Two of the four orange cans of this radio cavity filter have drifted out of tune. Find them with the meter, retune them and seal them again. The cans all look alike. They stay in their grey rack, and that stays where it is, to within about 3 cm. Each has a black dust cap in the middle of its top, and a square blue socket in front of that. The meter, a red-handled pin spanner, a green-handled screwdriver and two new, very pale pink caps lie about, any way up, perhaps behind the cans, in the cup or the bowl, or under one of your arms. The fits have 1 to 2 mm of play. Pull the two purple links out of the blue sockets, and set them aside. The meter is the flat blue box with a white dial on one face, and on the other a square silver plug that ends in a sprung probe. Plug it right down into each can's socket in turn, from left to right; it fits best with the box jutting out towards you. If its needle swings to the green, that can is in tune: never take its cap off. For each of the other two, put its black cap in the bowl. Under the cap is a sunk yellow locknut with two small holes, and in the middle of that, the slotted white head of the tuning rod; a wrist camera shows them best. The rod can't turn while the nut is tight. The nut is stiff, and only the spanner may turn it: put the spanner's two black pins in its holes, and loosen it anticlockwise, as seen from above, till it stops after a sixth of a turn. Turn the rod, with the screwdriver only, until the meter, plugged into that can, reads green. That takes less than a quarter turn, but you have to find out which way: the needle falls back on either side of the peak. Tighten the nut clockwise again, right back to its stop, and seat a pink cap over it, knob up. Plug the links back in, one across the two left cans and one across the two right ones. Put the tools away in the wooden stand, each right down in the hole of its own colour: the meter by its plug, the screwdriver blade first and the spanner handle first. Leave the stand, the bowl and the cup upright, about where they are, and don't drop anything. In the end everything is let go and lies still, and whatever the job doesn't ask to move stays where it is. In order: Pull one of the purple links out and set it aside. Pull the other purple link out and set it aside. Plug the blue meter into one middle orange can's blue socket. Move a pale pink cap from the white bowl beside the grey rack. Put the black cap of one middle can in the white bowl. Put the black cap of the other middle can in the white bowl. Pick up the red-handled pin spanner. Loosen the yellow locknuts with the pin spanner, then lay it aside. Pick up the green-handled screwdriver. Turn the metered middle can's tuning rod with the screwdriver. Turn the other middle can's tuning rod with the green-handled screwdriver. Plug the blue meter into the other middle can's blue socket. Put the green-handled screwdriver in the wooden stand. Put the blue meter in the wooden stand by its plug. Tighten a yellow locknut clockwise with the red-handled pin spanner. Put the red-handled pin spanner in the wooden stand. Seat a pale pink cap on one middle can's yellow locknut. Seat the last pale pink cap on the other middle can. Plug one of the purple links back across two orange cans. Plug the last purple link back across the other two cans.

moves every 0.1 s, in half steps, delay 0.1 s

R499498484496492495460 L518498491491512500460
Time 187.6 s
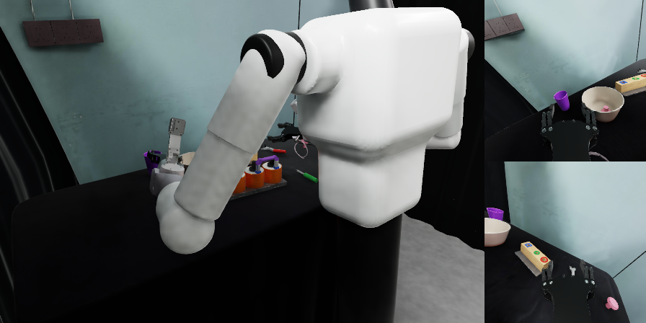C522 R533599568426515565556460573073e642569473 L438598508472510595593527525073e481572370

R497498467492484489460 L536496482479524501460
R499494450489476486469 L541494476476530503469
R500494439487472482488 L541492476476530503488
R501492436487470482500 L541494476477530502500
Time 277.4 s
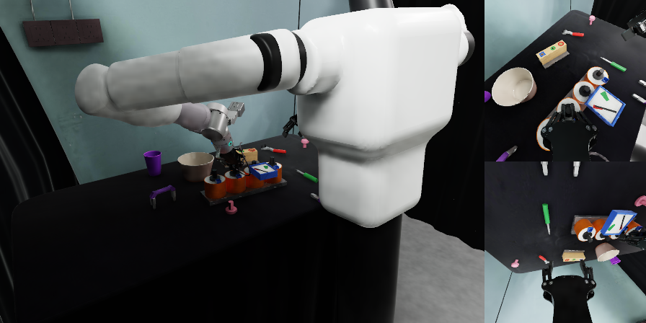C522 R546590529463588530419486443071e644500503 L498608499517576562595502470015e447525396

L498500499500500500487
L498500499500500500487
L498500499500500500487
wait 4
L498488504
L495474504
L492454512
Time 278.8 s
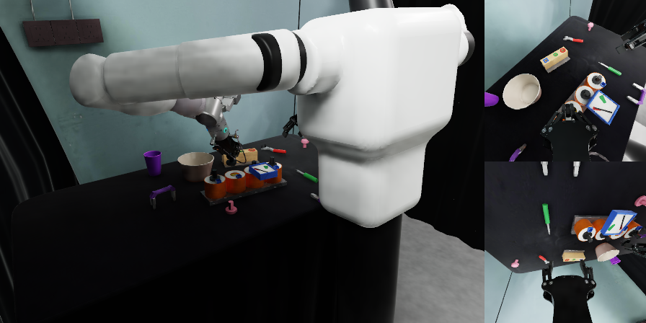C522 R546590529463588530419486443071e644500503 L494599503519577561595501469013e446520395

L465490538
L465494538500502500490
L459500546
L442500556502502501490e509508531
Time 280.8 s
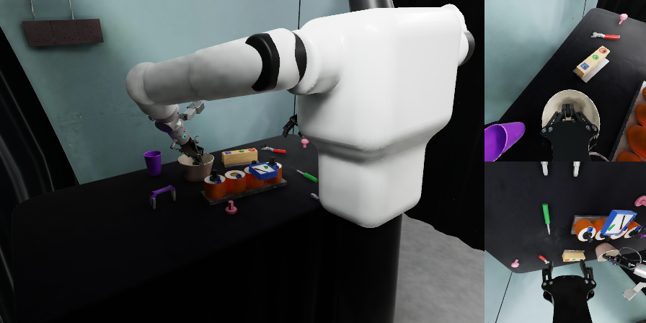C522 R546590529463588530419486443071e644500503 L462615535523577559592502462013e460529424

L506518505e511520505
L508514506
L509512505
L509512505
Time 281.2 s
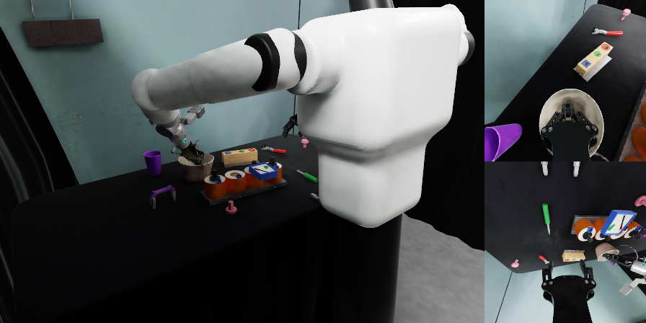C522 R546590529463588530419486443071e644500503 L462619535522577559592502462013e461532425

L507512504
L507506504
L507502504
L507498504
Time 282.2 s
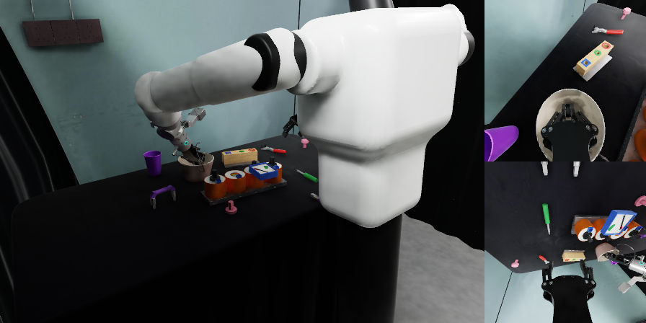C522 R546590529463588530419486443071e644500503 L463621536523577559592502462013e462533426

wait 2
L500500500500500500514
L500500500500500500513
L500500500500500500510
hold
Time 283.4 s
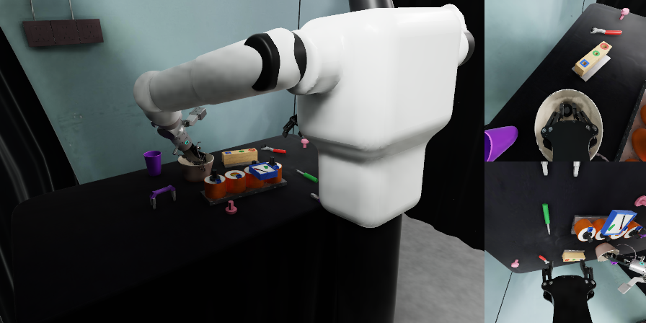C522 R546590529463588530419486443071e644500503 L464619535523577559592502461024e461532424

L494410472
L517428466500490500500
L543454464497482501500
L554476465496488498500
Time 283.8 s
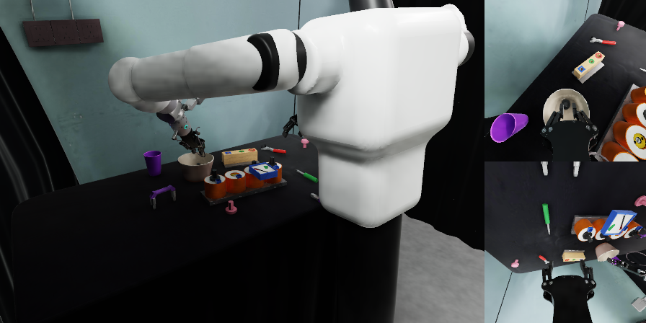C522 R546590529463588530419486443071e644500503 L465605530519578560595502468024e454525416

L555480467496488498500
L555486463496482500500
L568488458494484499500e496530473
L566488458494484499500e500536478
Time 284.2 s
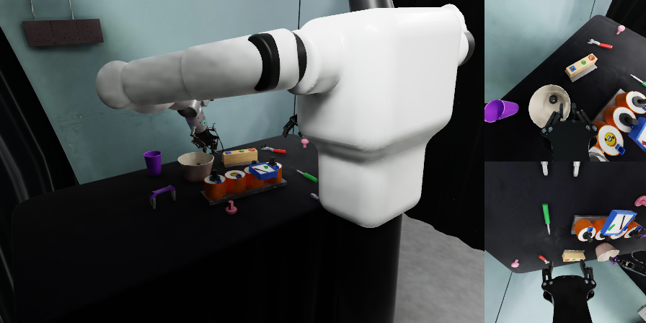C522 R546590529463588530419486443071e644500503 L477601522510580559598501481024e451526409

L567488460495482497500
L567490460494482499500
L566490462496484500506
L571488462496484500506
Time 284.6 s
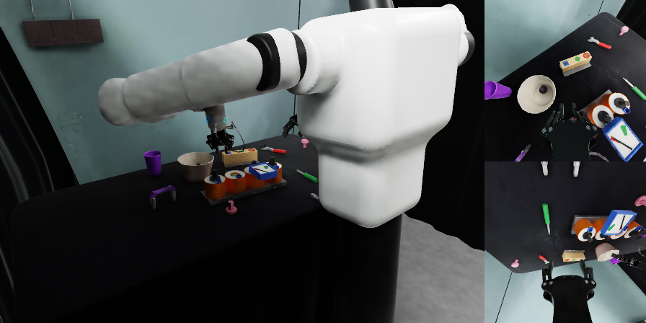C522 R546590529463588530419486443071e644500503 L489599514502583556600500496026e452532408

L569488461496484500500
L570486464496484500500
L568488463494484499500
L565488466496486500500
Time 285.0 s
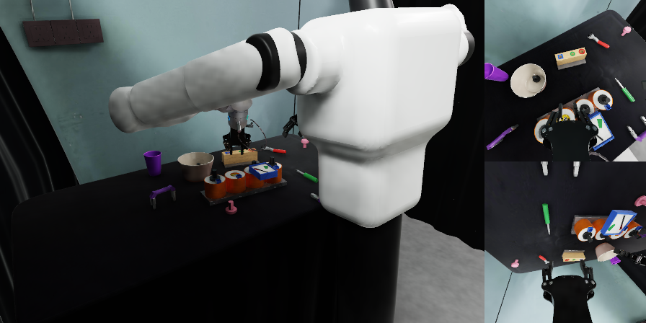C522 R546590529463588530419486443071e644500503 L500597508494585553600501509030e455535410

L542492479498492499500
L538500483498494499500
L532504485497490501500e511488530
L539506484496492498500e510478537
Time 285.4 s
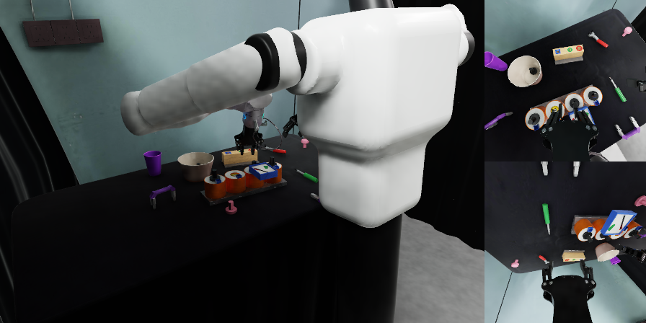C522 R546590529463588530419486443071e644500503 L509596503490586551598500518030e458538415

L523502489496494503500
L514502494
L508508502e500472518
L498512504e496464516
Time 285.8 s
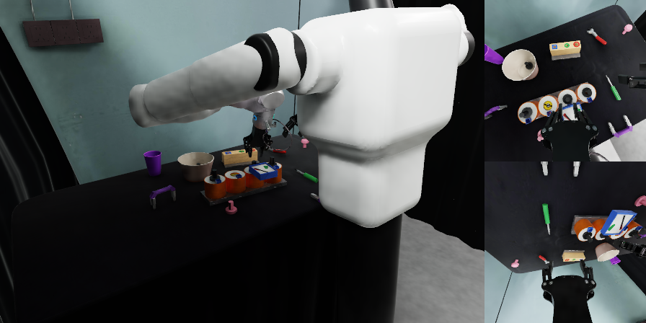C522 R546590529463588530419486443071e644500503 L514597501489587549598500521030e460535420

L492510507
L495512506
L496512507e501478512
L497512505e500472513
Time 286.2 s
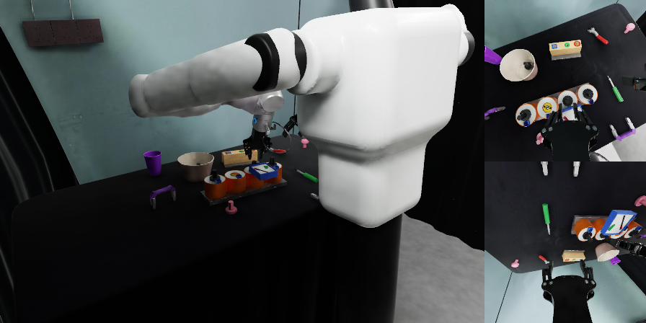C522 R546590529463588530419486443071e644500503 L514600503489587549598501521030e459531422

L494504504
hold
hold
hold
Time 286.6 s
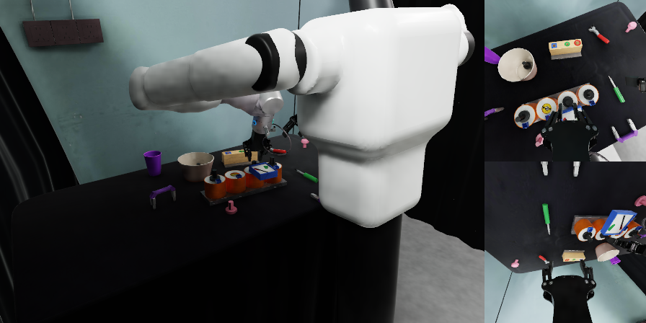C522 R546590529463588530419486443071e644500503 L513601503488587549598501521030e460529424

hold
L499510506500498500500
L499518511
L499520511
L499518506e503488508
L499516506e502484510
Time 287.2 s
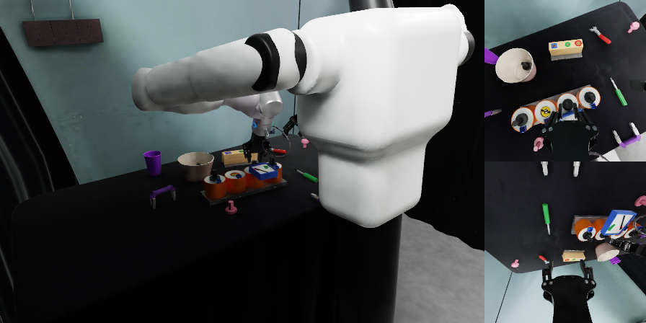C522 R546590529463588530419486443071e644500503 L513604505488587549597501522030e461529425

L495512509
L496512507
L496512507
L498510504
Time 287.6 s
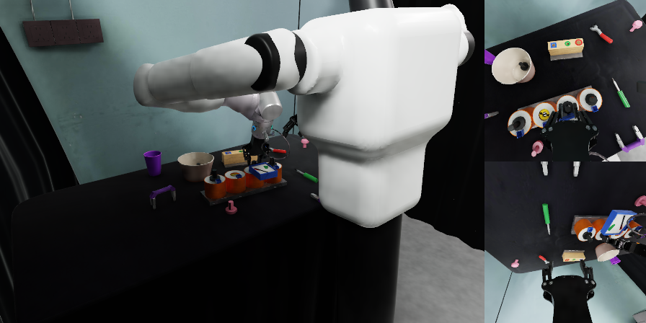C522 R546590529463588530419486443071e644500503 L513606507488587549597501522030e461528427

L500506500
L501504498e499490502
L501504498501500498470e499488502
L497498501502500501470
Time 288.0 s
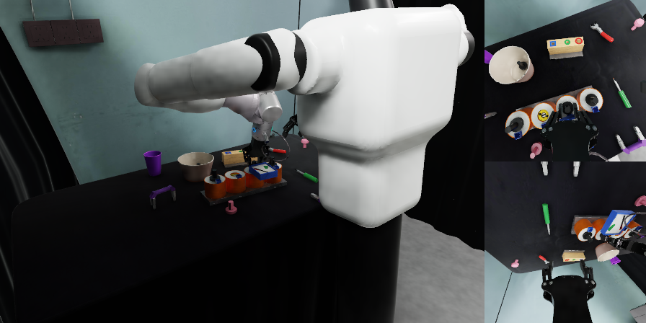C522 R546590529463588530419486443071e644500503 L513608507488587548597501522024e462528427

L498498499500500500482
L500500500500500500486
L500500500500500500486
L500500500500500500486
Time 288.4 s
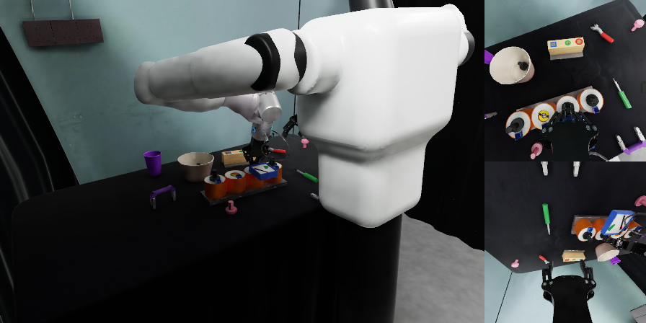C522 R546590529463588530419486443071e644500503 L513607507488587549597501522014e462527427

hold
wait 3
L499488502
L495478504
L494458508
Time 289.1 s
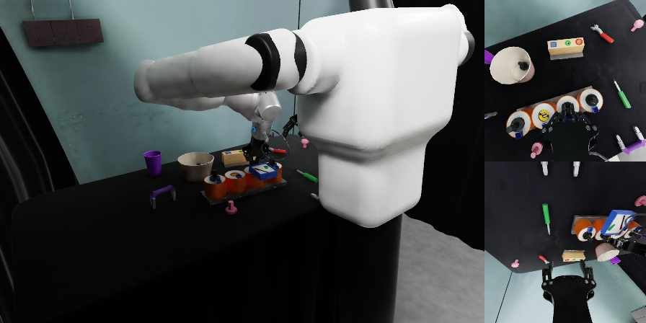C522 R546590529463588530419486443071e644500503 L513606507488587549597501522015e461526427

L490444511
L466454519498498499490
L439472523495496497490
L430484523494494499490
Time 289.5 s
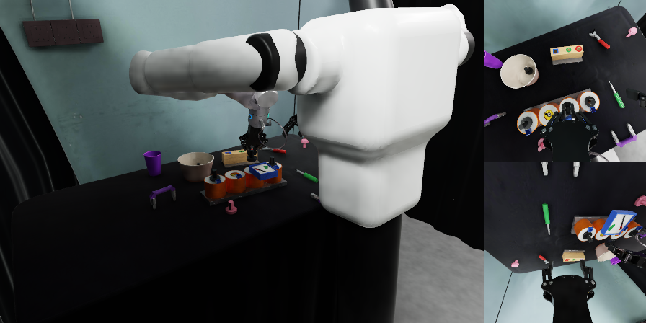C522 R546590529463588530419486443071e644500503 L509598509489588547598500522015e460521426

L430490523494494499490
L428496522494496499490
L421496523494494499490
L452496516496494498490e495516488
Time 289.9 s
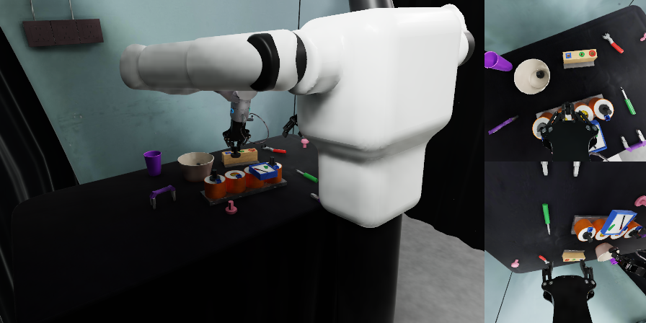C522 R546590529463588530419486443071e644500503 L495597513489590542597500525015e457518424

L452500516496494498490e497522492
L443510516491496495490
L425510520490494497490
L453504514496496500490
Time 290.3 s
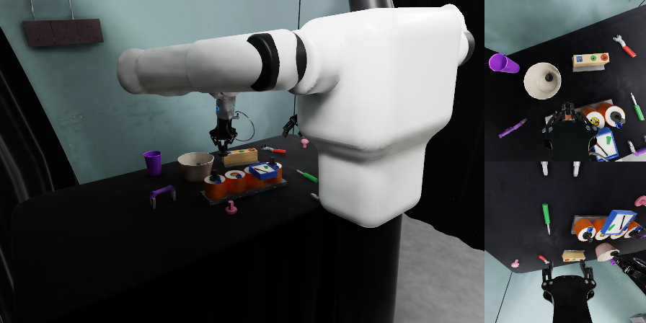C522 R546590529463588530419486443071e644500503 L482598517489592536596500528015e457521423

L457506514496496500490e504522502
L444512517492496498490e508526506
L429518520491492495490
L458510512496496498490
